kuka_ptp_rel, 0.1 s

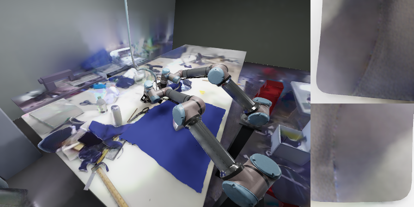R joints 87 -33 53 -120 -92 116, 874 -224 20, 17 -5 -98, 87 -47 18, 1. L joints 65 -18 32 -130 -99 -86, 938 -38 19, 35 -33 -88, -78 42 -46, 0. Camera 250 837 779, 45 -68 -58, -83 -55 0

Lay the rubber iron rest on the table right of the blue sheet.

R: PTP_REL {A1 0.01, A2 0.07, A3 0.00, A4 -0.06, A5 0.00, A6 0.01}
R: GRIP(0.0)
L: PTP_REL {A1 0.02, A2 -0.01, A3 0.17, A4 -0.14, A5 -0.01, A6 0.02}
L: GRIP(0.1)
